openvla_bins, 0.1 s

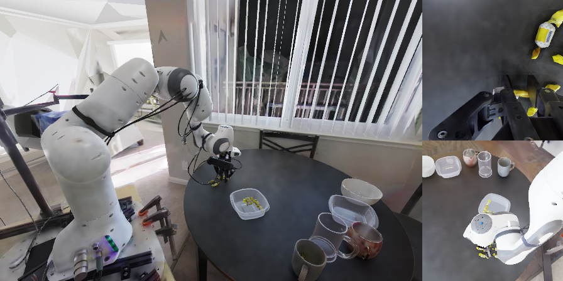R 77 238 1035, 0 91 41, -85 -21 48, 24. Camera 663, -1 -91 -41

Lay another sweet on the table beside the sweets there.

128 115 123 128 128 128 70
